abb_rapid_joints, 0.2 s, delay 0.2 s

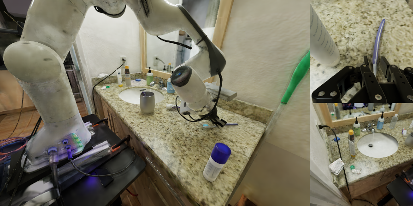R joints -7 34 -36 -121 124 152 57, 491 -441 18, 64 -29 -71, -42 -91 -1, 28. Camera -17 -508 327, 66 61 -44, 68 -73 2
MoveAbsJ [-6.6,33.7,-35.8,-120.6,124.0,152.1,56.9], vmax, fine, tool0;
g_MoveTo 28.3;

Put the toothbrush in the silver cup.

MoveAbsJ [-6.9,34.4,-35.7,-120.4,124.7,151.5,55.2], vmax, fine, tool0;
g_MoveTo 0.0;
